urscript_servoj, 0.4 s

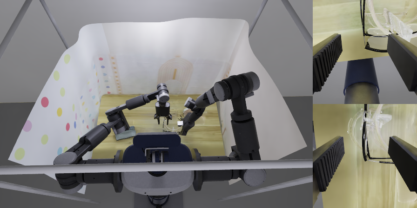R joints 41 104 102 108 -134 -18 66, 328 -158 218, 6 25 -97, 100 -3 6, 52. L joints -145 -113 158 -70 -58 108 -77, 380 -47 224, -20 -4 -98, -11 -99 6, 52. Camera -167 0 1419, 51 0 -86, -2 -100 -1
servoj([0.7101, 1.8199, 1.7716, 1.8878, -2.3360, -0.3171, 1.1506]) # right
rq_move(77) # right
servoj([-2.5284, -1.9738, 2.7546, -1.2271, -1.0061, 1.8804, -1.3409]) # left
rq_move(76) # left

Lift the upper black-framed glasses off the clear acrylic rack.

servoj([0.6460, 1.8001, 1.8012, 1.8786, -2.3804, -0.2528, 1.1802]) # right
rq_move(156) # right
servoj([-2.5052, -1.9662, 2.7779, -1.2334, -0.9972, 1.8575, -1.3414]) # left
rq_move(157) # left
